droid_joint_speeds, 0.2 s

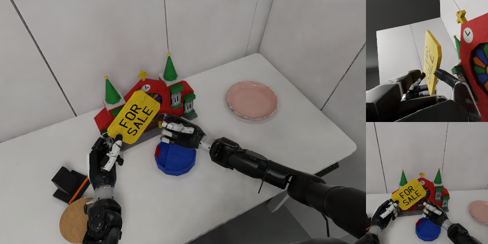R joints -24 -15 38 17 75 -3 -4, 538 -13 172, 12 74 66, 96 9 -28, 22, tips -7 128 176, -6 172 177, -9 118 108, -35 125 113, -59 129 105. L joints -18 28 -34 -1 -62 -2 22, 533 114 196, 28 -82 50, 96 24 -15, 7, tips 6 135 177, 6 164 175, 12 122 112, 39 125 116, 64 129 106. Camera 92 140 789, 53 -28 -80, -46 -89 0

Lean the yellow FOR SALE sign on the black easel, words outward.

[0.22, -0.20, -0.09, -0.40, -0.06, -0.08, -0.26, 0.72, 0.000, 0.000, 0.000, 0.000, 0.000, 0.000, 0.000, 0.000, 0.000, 0.000, 0.000, 0.000, 0.000, 0.000, 0.000, 0.00, 0.00, 0.00, 0.00, 0.00, 0.00, 0.00, 1.00, 0.000, 0.000, 0.000, 0.000, 0.000, 0.000, 0.000, 0.000, 0.000, 0.000, 0.000, 0.000, 0.000, 0.000, 0.000]
